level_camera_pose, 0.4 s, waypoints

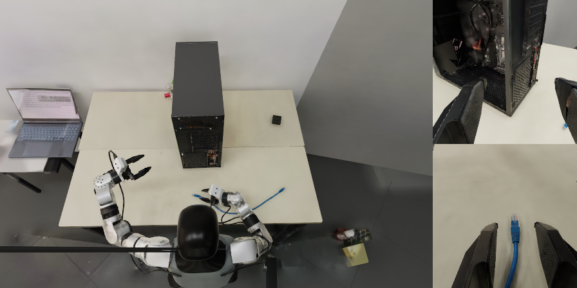R -44 1113 384, -90 37 25, 26 -1 96, 32. L -269 901 444, 81 8 58, 58 0 -82, 58. Camera 1160, 1 86 51, 100 -2 0
R489778346410537525526499596032 L433725361581508558558500418058

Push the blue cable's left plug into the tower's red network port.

R488780346410538523525501597032 L432726361581507558559499419058
